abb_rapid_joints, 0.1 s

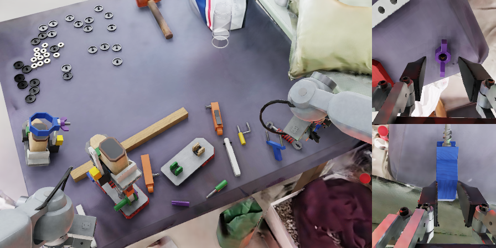R joints 2 28 -56 80 -42 -8 -70, 518 -562 96, 21 -51 -83, 92 39 -1, 23. L joints -25 -55 94 -88 -5 25 53, 484 229 30, 10 15 -98, -88 48 -1, 40. Camera 107 52 1030, 50 -23 -84, -42 -91 0
T_ROB_R: MoveAbsJ [1.7,27.5,-56.1,79.6,-42.1,-7.9,-70.2], vmax, fine, tool0;
T_ROB_R: g_MoveTo 23.5;
T_ROB_L: MoveAbsJ [-25.3,-55.1,94.3,-88.3,-4.5,24.6,52.9], vmax, fine, tool0;
T_ROB_L: g_MoveTo 40.4;

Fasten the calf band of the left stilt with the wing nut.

T_ROB_R: MoveAbsJ [1.9,27.4,-56.0,79.9,-42.2,-8.1,-70.5], vmax, fine, tool0;
T_ROB_R: g_MoveTo 10.1;
T_ROB_L: MoveAbsJ [-24.4,-55.6,94.5,-87.4,-4.3,24.2,52.4], vmax, fine, tool0;
